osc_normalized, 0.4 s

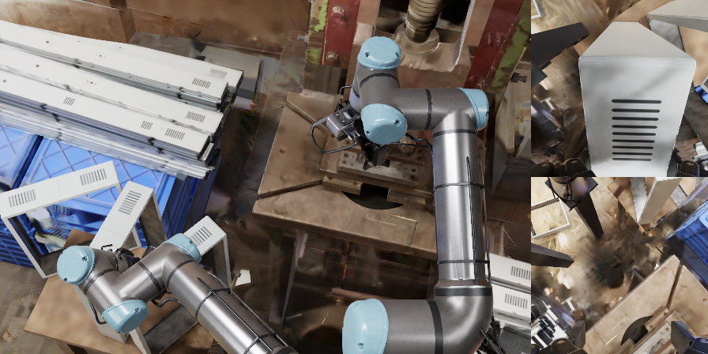R 458 46 582, -4 3 -100, 70 71 0, 87. L 175 453 353, 38 -27 -88, 58 82 0, 72. Camera -392 69 1784, 53 11 -84, 21 -98 0

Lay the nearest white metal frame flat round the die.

[0.000, 0.000, 0.000, 0.000, 0.000, 0.000, -1.00, -0.011, -0.062, 0.152, 0.000, 0.000, 0.000, -0.25]
